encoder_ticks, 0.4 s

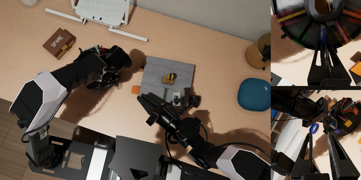R joints 57 101 -27 -71 2 44, 244 29 182, 51 85 -10, 51 -39 -77, 22. L joints -34 108 -84 53 19 -70, 309 185 85, 21 14 -97, 59 -81 1, 3. Camera 99 21 929, 22 5 -98, 21 -98 0
2702,3200,1736,1236,2070,2545,22,1661,3282,1093,2648,2261,1255,3

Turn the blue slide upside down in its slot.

2702,3200,1736,1236,2070,2545,22,1663,3287,1114,2623,2263,1259,0
